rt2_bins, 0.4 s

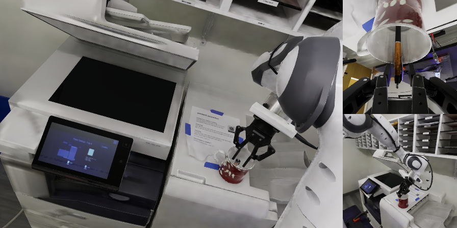R 429 -73 99, -50 32 -81, -54 -84 0, 34. Camera -75 240 727, 71 -9 -70, 9 -97 21

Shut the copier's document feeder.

0 128 128 128 128 128 128 155
